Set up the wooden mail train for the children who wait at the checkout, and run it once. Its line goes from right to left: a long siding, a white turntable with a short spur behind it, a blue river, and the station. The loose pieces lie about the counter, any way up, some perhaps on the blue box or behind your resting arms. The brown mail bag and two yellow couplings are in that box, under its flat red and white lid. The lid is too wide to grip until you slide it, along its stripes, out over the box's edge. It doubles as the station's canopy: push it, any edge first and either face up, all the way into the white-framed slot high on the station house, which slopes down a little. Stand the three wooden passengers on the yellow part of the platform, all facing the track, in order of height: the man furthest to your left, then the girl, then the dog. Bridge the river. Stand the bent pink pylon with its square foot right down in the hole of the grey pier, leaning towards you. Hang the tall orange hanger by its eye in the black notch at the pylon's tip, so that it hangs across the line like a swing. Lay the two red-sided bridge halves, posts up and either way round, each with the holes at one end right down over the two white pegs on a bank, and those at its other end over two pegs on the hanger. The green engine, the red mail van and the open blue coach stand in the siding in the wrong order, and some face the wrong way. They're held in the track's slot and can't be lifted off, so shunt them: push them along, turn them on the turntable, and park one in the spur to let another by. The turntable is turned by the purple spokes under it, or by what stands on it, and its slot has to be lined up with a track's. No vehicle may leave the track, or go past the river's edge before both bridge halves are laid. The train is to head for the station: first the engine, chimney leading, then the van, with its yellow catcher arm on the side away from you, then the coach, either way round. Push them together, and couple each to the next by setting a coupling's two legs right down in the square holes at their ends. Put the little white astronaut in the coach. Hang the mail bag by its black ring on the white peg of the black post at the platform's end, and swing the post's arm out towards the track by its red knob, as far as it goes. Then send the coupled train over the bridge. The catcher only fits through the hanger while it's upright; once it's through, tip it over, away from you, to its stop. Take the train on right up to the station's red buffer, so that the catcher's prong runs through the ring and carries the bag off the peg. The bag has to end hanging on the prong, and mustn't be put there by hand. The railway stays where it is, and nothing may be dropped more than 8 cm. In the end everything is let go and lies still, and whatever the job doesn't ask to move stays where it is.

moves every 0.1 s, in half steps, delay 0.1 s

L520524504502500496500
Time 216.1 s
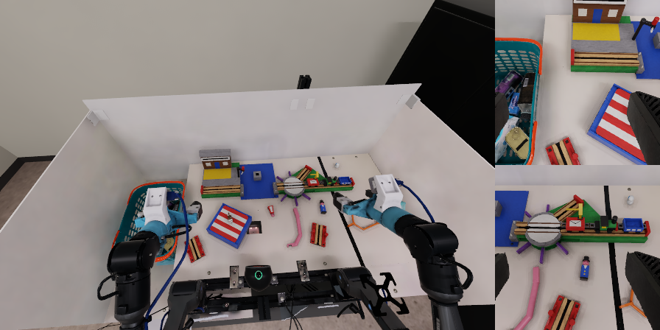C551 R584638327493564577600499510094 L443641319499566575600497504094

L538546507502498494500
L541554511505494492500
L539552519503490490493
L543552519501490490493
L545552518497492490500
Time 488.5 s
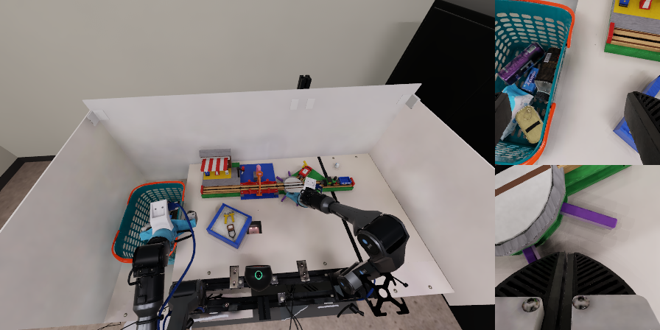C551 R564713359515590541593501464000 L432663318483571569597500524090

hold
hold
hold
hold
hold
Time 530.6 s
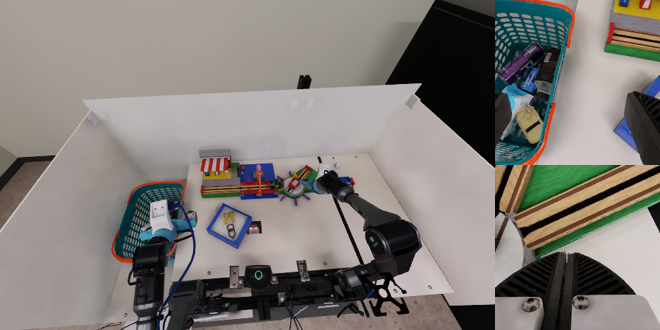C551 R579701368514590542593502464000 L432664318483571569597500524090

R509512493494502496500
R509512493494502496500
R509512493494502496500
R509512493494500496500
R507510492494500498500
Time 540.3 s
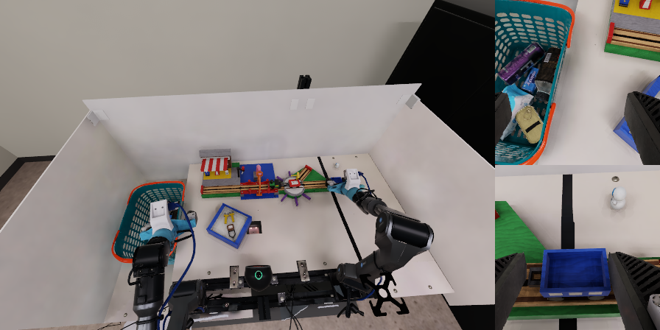C551 R607702384496557582600500505065 L432664318483571569597500524090

R427504488498500498495
R427502488498500500495
R427502486498500500495
R427502486
R427502486
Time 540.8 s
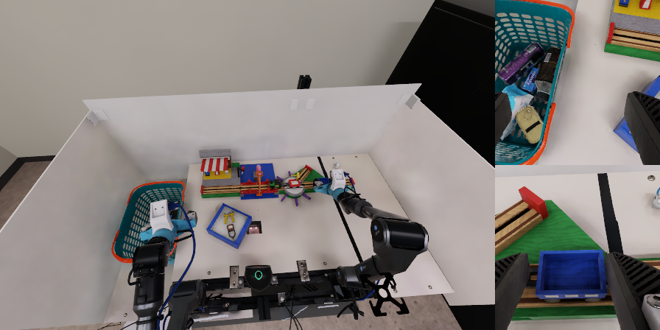C551 R590702383495557582600500505059 L432664318483571569597500524090

R433504487
R451504486
R461504487
R465502489
R465502489
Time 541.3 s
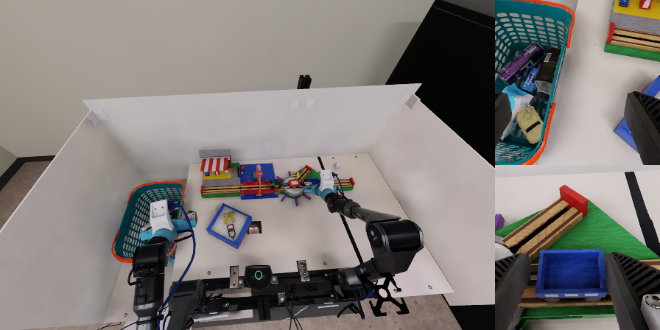C551 R580702382496557582600500505059 L432664318483571569597500524090

R471502490
R477500492
R478498494
R478498494
R476498496
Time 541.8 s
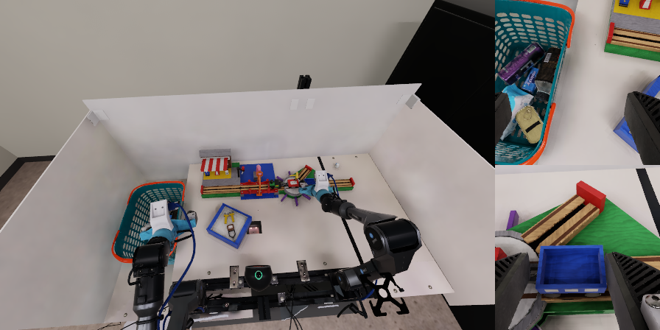C551 R574702381496558582600500505059 L432664318483571569597500524090

R476498496
R480500496
R486500497
R490500499
R492500499
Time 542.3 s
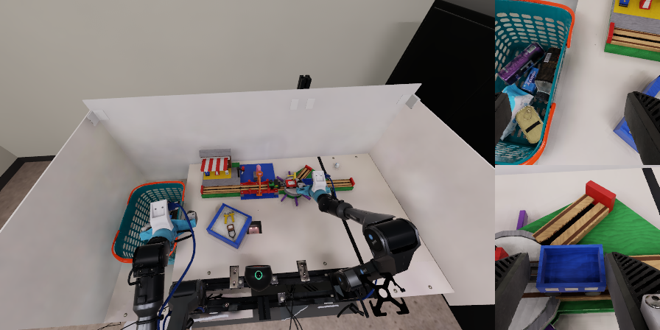C551 R572702381496558582600501504059 L432664318483571569597500524090

R494500500
R494500500
R494500500
hold
hold
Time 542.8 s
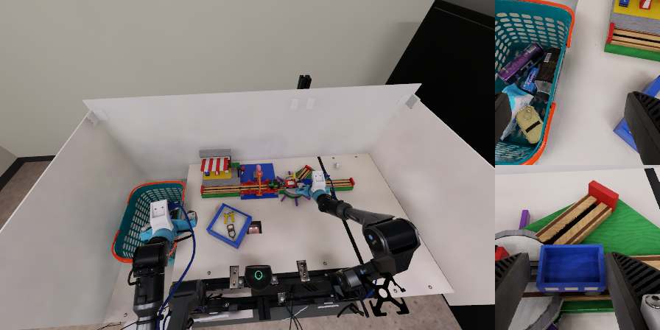C551 R571702381496558582600500505059 L432664318483571569597500524090

hold
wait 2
R506498496500500500504
R510496495
R510488479
R507478462
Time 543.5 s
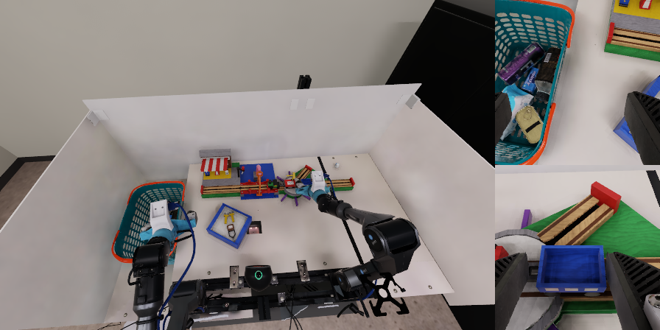C551 R571701381495557582600499506062 L432664318483571569597500524090

R506478454504502502500
R505484456506502502500
R503490464506500502500
R506488474508502503500
R506486480508502503500
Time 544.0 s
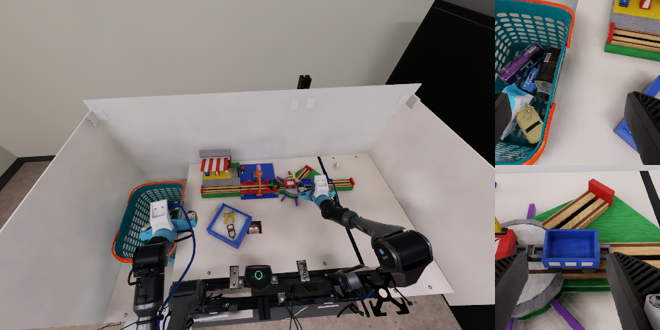C551 R572698373495555583600499507062 L432664318483571569597500524090

R503486482508502501500
R504486480508502501500
R504486480508502503500
R507490485506502502500
R507492491
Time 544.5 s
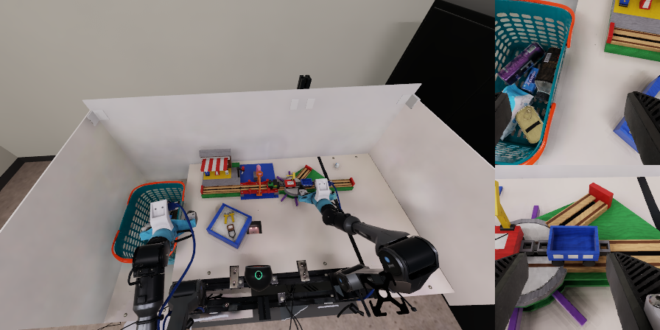C551 R572697370495551586600499507062 L432664318483571569597500524090

R504494496
R504494496
R504494496
R504494496
R504496498
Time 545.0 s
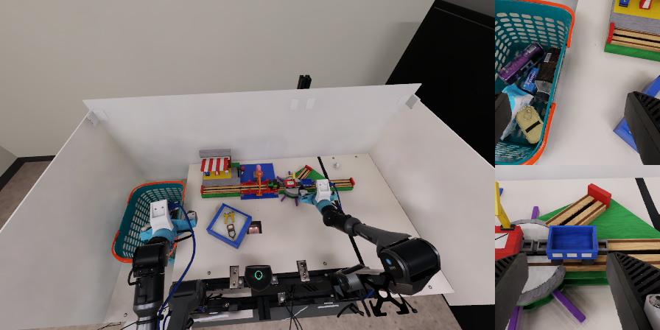C551 R572696370495551586600499506062 L432664318483571569597500524090

R504498498
hold
hold
hold
hold
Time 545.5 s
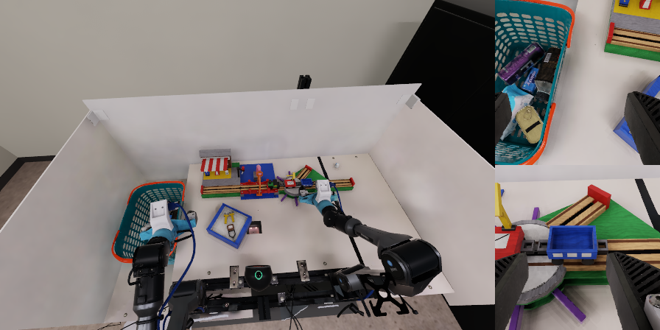C551 R572696369495550586600500506062 L432664318483571569597500524090

R502510522
R505518541
R504522548502502500500
R501516544
R497514540
R498508528
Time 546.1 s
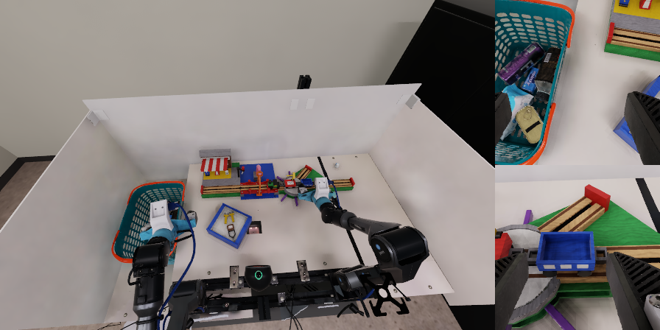C551 R573700376496550587600499505062 L432664318483571569597500524090

R498508524
R498508524
R498508524
R498506520
R501502514
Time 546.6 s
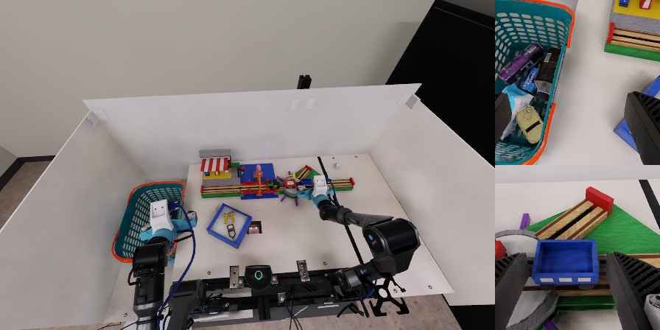C551 R572701379496550587600499506062 L432664318483571569597500524090

R501502510
R499500508
R499500508
R493500508
R488500505
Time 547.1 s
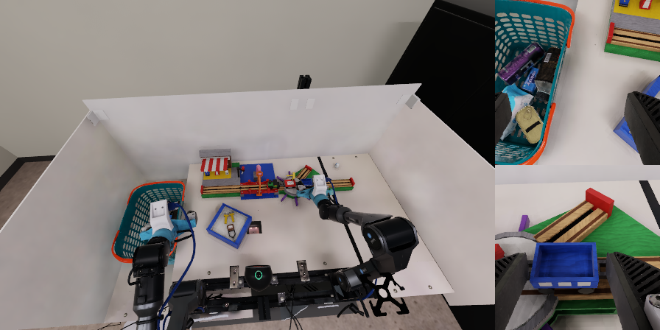C551 R572701380496550587600499506062 L432664318483571569597500524090

R490502501
R490502501500500500494
R488502501500500500494
R490500501
R492500501
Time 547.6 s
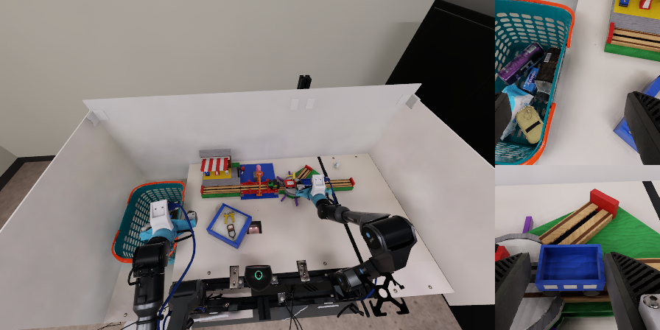C551 R571702380495549587600500505057 L432664318483571569597500524090

hold
hold
hold
R502500498500500500506
R506498494500500500506
R506490478
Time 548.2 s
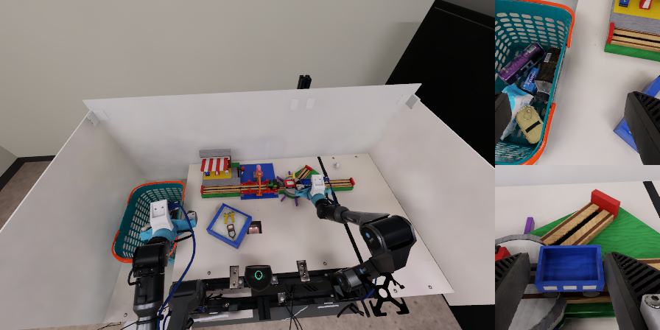C551 R571701381496549587600500505060 L432664318483571569597500524090

R503482462
R487478441494494506500
R468482427487490511500
R469494439487490511500
R452504448483486515496
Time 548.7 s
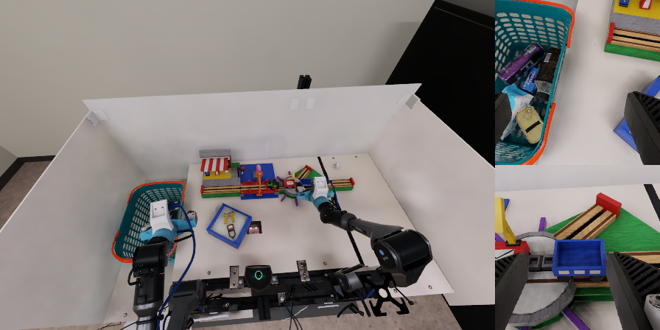C551 R567695372491550586600504508062 L432664318483571569597500524090

R438508453478482518500
R437510457478482518500
R431506458479482516495
R425500458477480516495
R429498460479480514500
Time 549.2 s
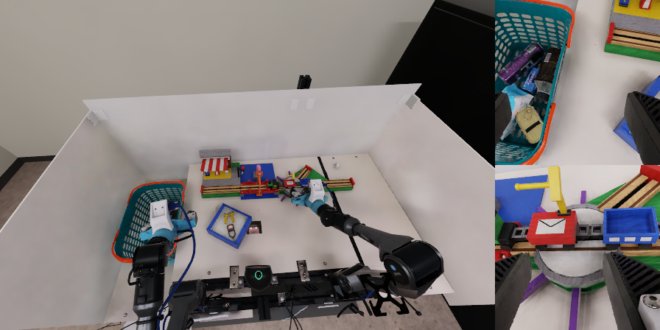C551 R555696364475558577597517518055 L432664318483571569597500524090

R427500456475482512495
R425502454473482508500
R425502454474480504500
R426502452474482500500
R426504452474482498500
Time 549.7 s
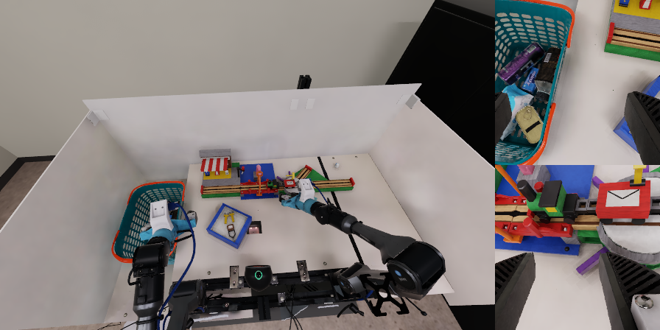C551 R539695357462567563592527527051 L432664318483571569597500524090

R428508452472484496500
R430512452475486490492
R430512450475486486492
R434510453477488484495
R436510453479490482495
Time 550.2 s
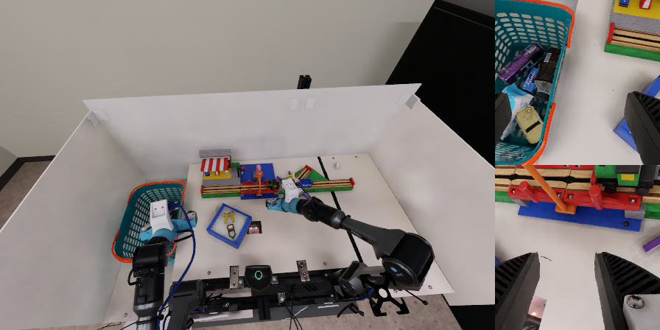C551 R522695348458577548590528533043 L432664318483571569597500524090

R435510455483492481495
R437510455486494479500
R437508457490498477495
R439506457492500475500
R441506459494502475500
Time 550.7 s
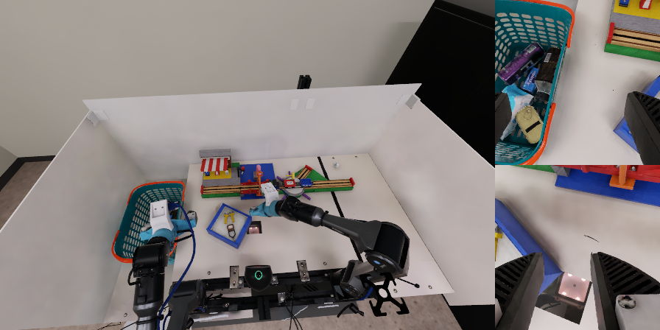C551 R505695339465585539591521536035 L432664318483571569597500524090

R443506461498504478495
R443506463504506478495
R449506466506508478500
R470504478505508482500
R479502484505510486500
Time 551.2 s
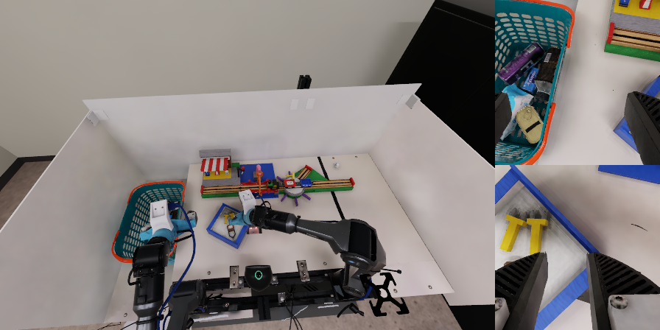C551 R491696332474588540593511536030 L432664318483571569597500524090

R485502487507512489500
R485502491507512491500
R487500489507510491500
R493500491507508491500
R498500496507508491500
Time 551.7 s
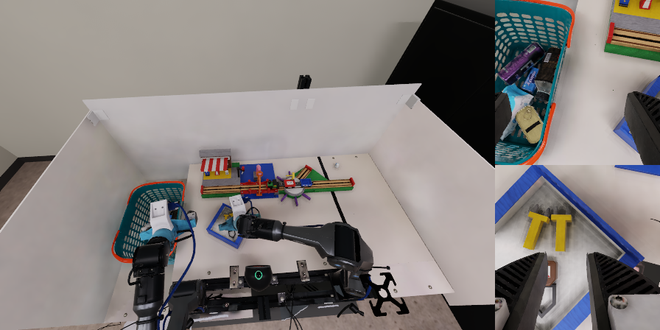C551 R484696328480587544595505532030 L432664318483571569597500524090

R500500498507508492500
R500500498505508492500
R500498498505508492500
R502498498505506492500
R508498501505506492500
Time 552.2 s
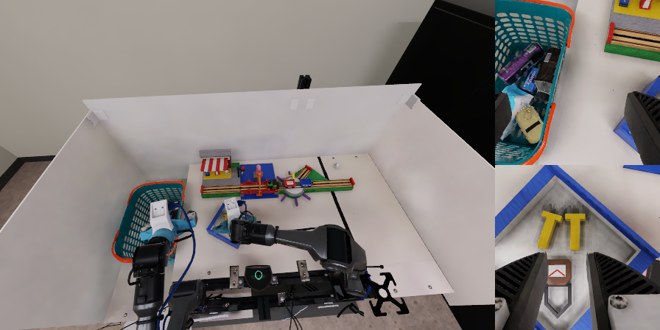C551 R480696327482586547595504530030 L432664318483571569597500524090

R512500503502504494500
R516500505502504494500
R516500505502504494500
R518500505502504494500
R518500505502504494500
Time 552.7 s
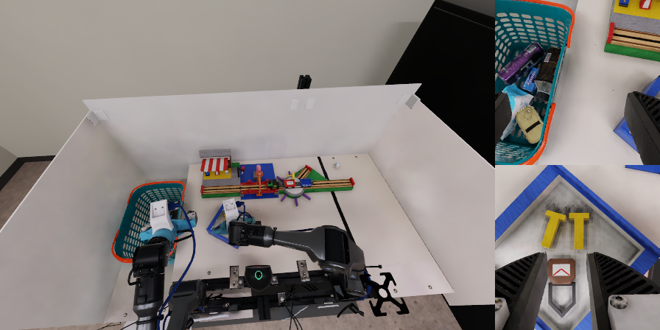C551 R480696326483586548595503530030 L432664318483571569597500524090

R514500503502504494500
R510500501
R506500500
hold
hold
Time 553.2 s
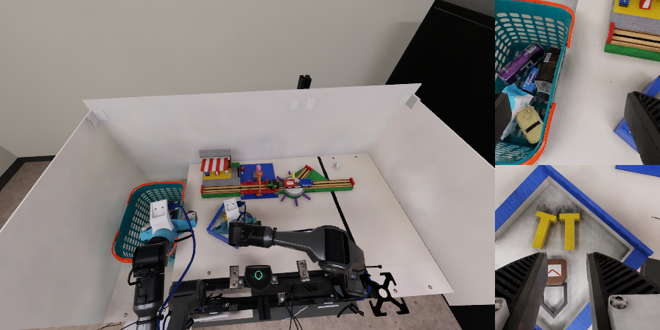C551 R482696327486586549596500528030 L432664318483571569597500524090

hold
R497524512
R496548524500504500500
R496558528
R492556529
R492540525
R490530521
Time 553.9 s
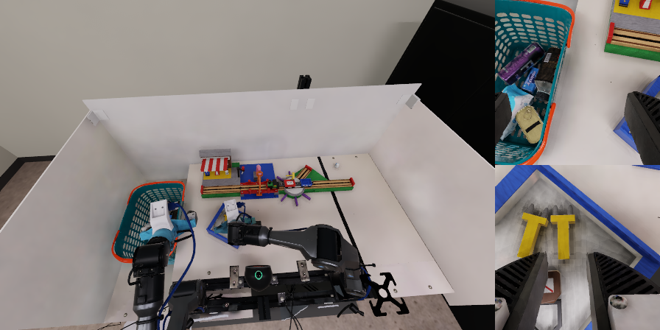C551 R481705331488586550597499526030 L432664318483571569597500524090

R493522513
R495514508
R498506504
R498504504
R498504504500500502470
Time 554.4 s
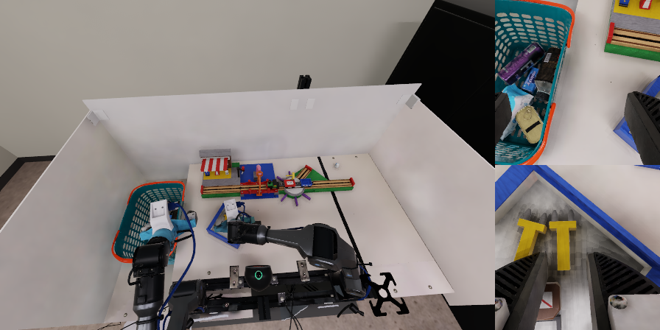C551 R481707332488586549597498526030 L432664318483571569597500524090

R498504504500500504470
R498504504500500502484
R500502502500500502491
R500502500500500500491
R500502500500500500491
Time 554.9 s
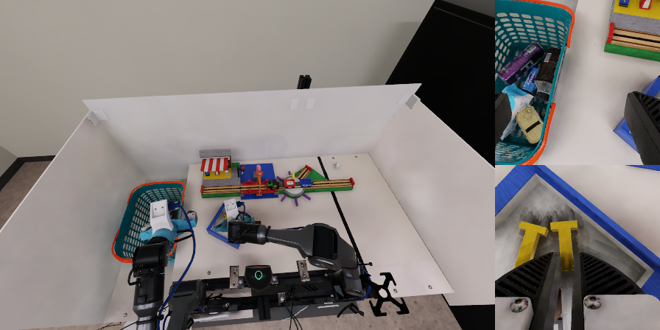C551 R480707332487586550596500526010 L432664318483571569597500524090

R500484500
R500466500
R502450500
R500434500
R502446498
R502462498
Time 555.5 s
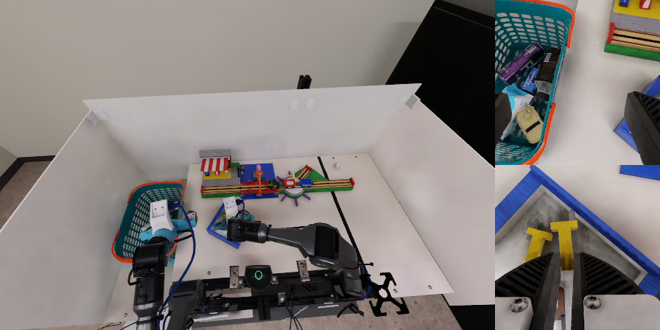C551 R480702333486586550596500527010 L432664318483571569597500524090

R502478496
R502482496
R500482496
R500482496
R500484498
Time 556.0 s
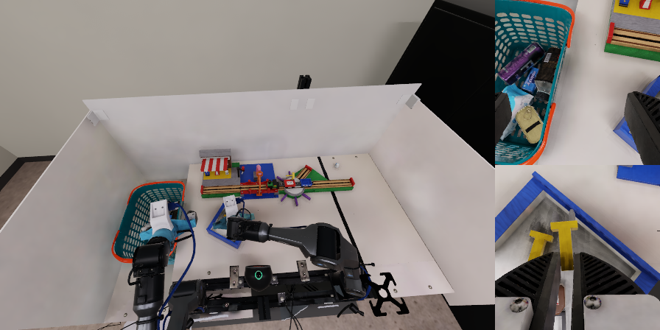C551 R480700333487586550596500526010 L432664318483571569597500524090

R500488498
R498494498
hold
hold
hold
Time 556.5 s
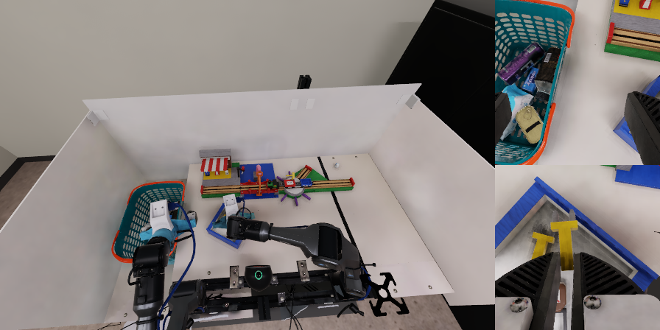C551 R480698333486586550597500526009 L432664318483571569597500524090

hold
R511496509505486492492
R525490518509474483492
R532484523514464475492
R536484529516460471492
R538482531516460471492
R538484531516458471492
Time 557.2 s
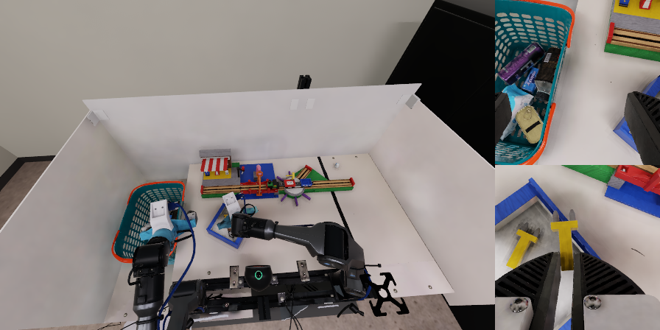C551 R485695335488585552589486544009 L432664318483571569597500524090

R536482531516458471492
R532482531518458471492
R530482530518458471492
R530482530518460471492
R530482530516460471492
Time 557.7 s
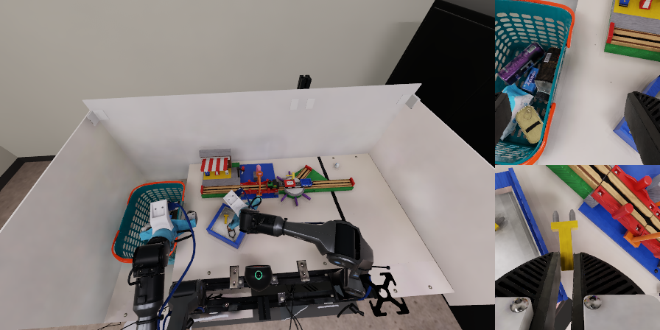C551 R494691342490582557566463565009 L432664318483571569597500524090

R530482530516460471492
R530482530516460469492
R530482530516460469492
R532482531517460467492
R532482531517460467492
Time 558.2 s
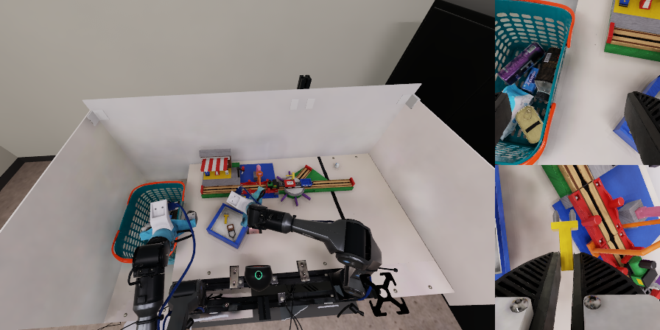C551 R501686347491578562537445575009 L432664318483571569597500524090

R532480531515462467492
R530480530515462467492
R530482530515462467492
R530482528515462467492
R530482528515462465492
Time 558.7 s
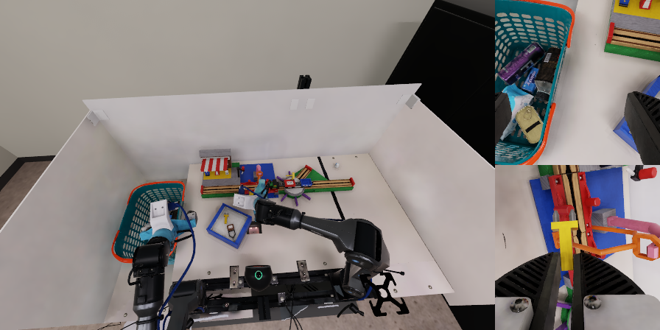C551 R508682353493575566503434575009 L432664318483571569597500524090

R530482528515464465492
R530482530515464465492
R530482530515464465492
R530482530515466463492
R530482528515466463492
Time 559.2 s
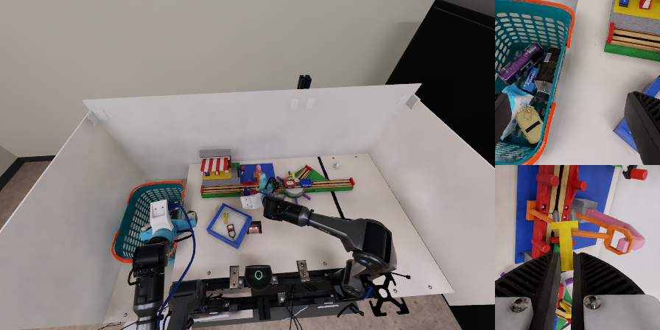C551 R515677359495571570469432566009 L432664318483571569597500524090

R532482529513466461492
R532482529513466461492
R530482528513468461492
R530484528513468461492
R530488528513468461492
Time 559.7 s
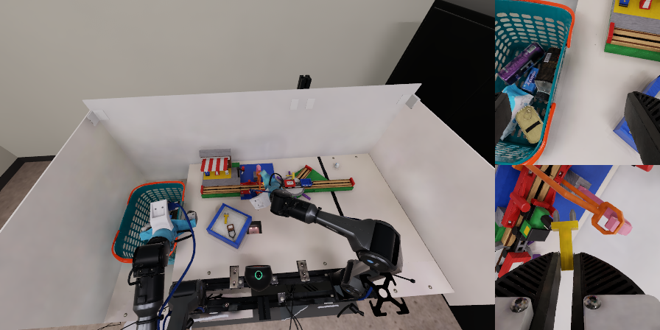C551 R523673364498566575438440551009 L432664318483571569597500524090

R530492528513468459492
R530496528513470459492
R528500528513470459492
R528506528511470459492
R528512528511470459492
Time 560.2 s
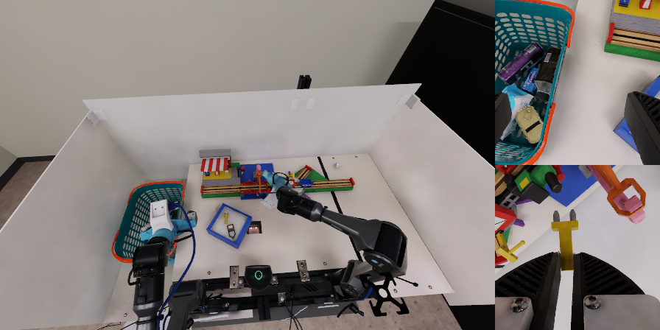C551 R530672370501561579415458533009 L432664318483571569597500524090

R526524526513470459492
R526532526513468459492
R524550526511466463492
R520558524509468467492
R513552517504474474492
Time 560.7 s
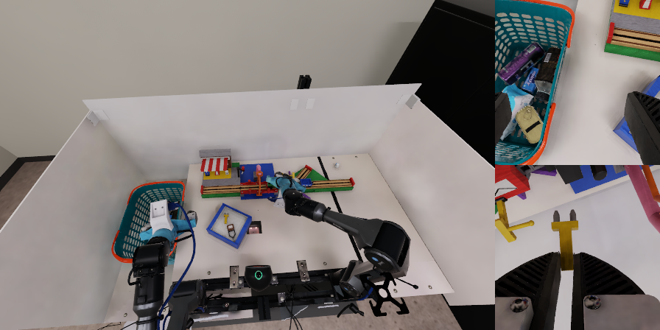C551 R537678375500554584402482512009 L432664318483571569597500524090

R507550513501478482492
R505550510497482486492
R505550508497484490492
R504546504495486492492
R504540502494488494492
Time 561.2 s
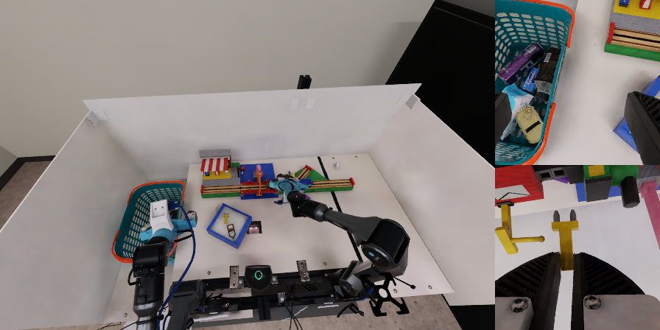C551 R539684378495553584400491500009 L432664318483571569597500524090

R502536502494490494492
R502536500496492494492
R502538500494492494492
R504538500494492494492
R502532498494492496492
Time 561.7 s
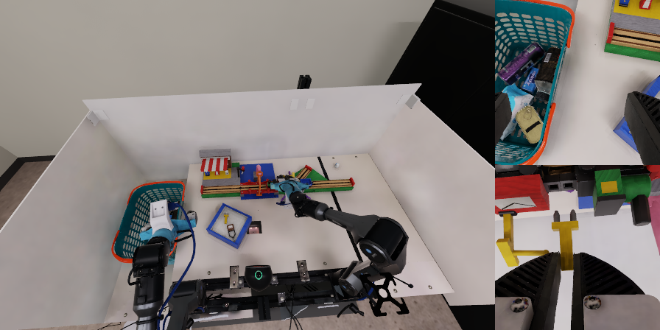C551 R540688379493554584400494495009 L432664318483571569597500524090

R500528496496496498492
R498524496
R498522494
R498520494
R500520494494498498492
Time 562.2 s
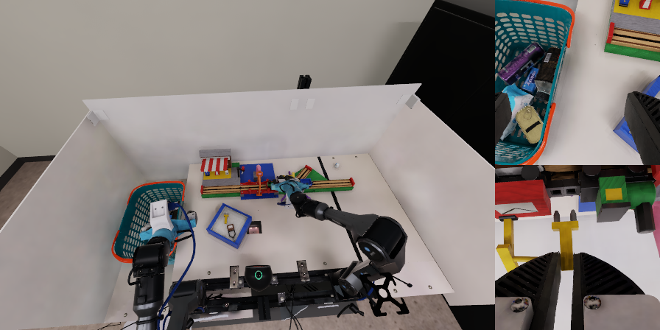C551 R540689379492554584400495494009 L432664318483571569597500524090

R498516496
R498512496
R500508498
R502504498
hold
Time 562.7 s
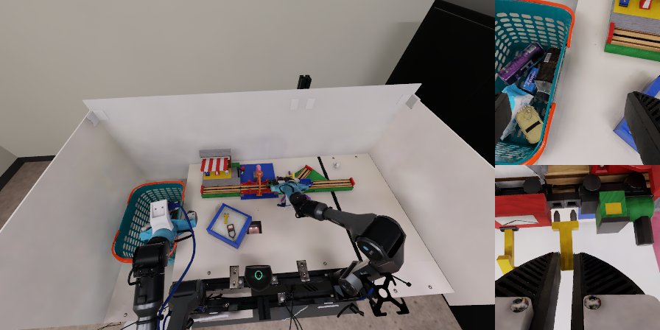C551 R540691379492556582400496493009 L432664318483571569597500524090

hold
hold
hold
R498500500500500498492
R494500500498502496492
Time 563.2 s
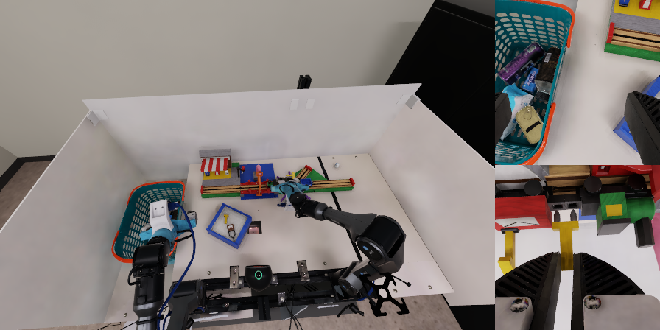C551 R540692379492556582400496493009 L432664318483571569597500524090

R496500500
R498496504
R498496504
R498500504
R498504504
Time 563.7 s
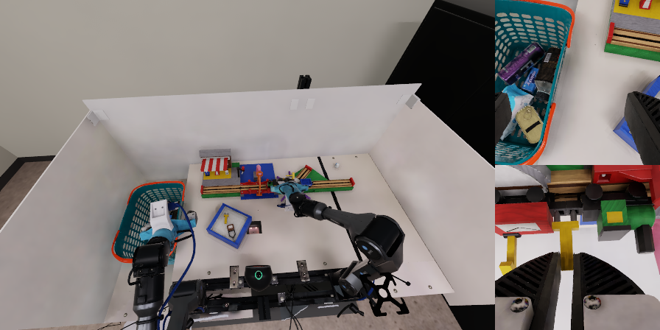C551 R540693378493558581400497493009 L432664318483571569597500524090

R498506504
R498510504
R500512502
R500512500
R500510500
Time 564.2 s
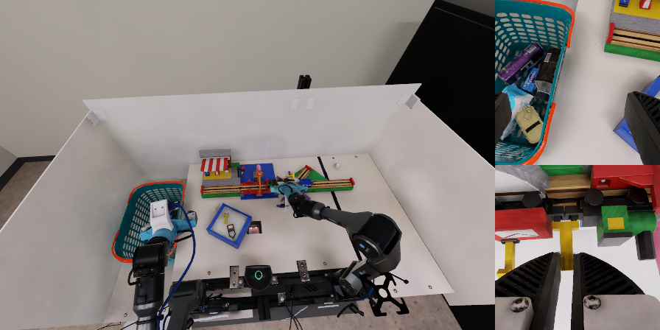C551 R540695379493558581400497494009 L432664318483571569597500524090

R500506500
hold
hold
hold
R500500500500500498514
